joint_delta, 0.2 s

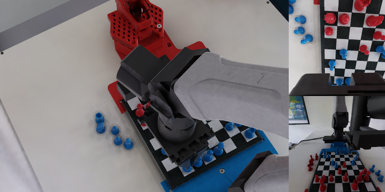R joints 18 76 31 -45 0 15, 117 50 47, -1 0 -100, 6 -100 0, 6. Camera -13 210 785, 34 -20 -92, -50 -87 0

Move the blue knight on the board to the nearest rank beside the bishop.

R503501503497502503514
